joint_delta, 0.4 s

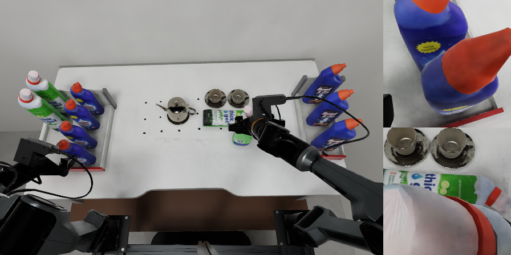R joints 37 82 -47 -44 32 65, 318 -167 187, 65 2 -76, 4 -100 1, 66. L joints 67 79 -40 -50 63 112, 223 440 170, 61 -22 -76, -33 -94 1, 93. Camera -11 7 862, 41 2 -91, -2 -100 -3

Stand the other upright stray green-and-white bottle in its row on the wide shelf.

R503484462551540441459 L570451454550599467501
